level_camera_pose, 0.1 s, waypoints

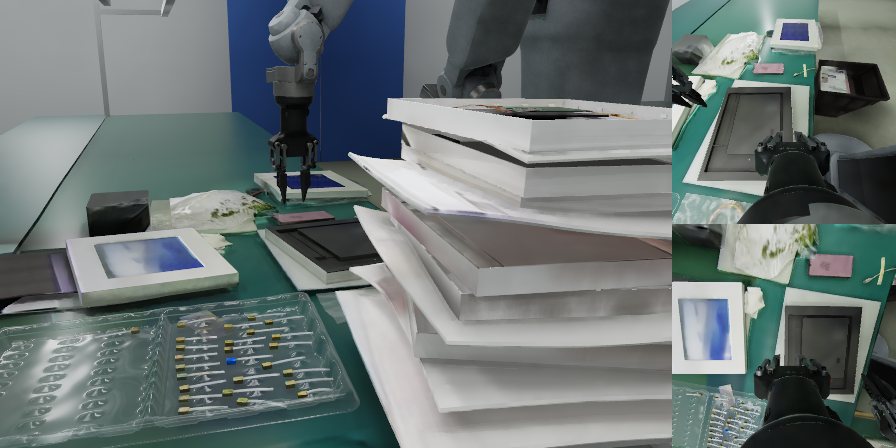R -81 265 1134, -2 100 0, 89 2 46, 37. L 148 299 1176, -25 85 47, 90 2 44, 28. Camera 396, 0 27 96, 100 0 0
R480566533498600500589502546037 L537575544475585547590502544028

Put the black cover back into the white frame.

done
